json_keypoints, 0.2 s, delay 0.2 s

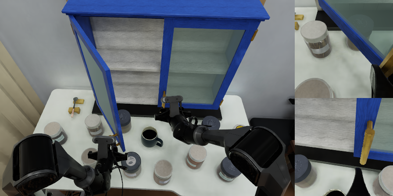R 411 -71 260, 82 17 -54, 18 -98 -4, 48. L 256 157 211, 84 -1 -55, -1 -100 0, 15. Camera -90 4 965, 62 2 -79, 4 -100 0
{"right": {"points": [311.9, -91.2, 324.6, 404.5, -37.0, 261.0, 416.6, -104.2, 258.1]}, "left": {"points": [156.1, 157.6, 276.2, 256.3, 139.3, 210.5, 256.6, 174.2, 210.5]}}

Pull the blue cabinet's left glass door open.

{"right": {"points": [316.6, -83.7, 313.5, 411.7, -34.2, 250.0, 422.3, -100.6, 249.8]}, "left": {"points": [154.5, 163.1, 275.4, 255.7, 152.0, 210.4, 254.9, 179.7, 210.4]}}
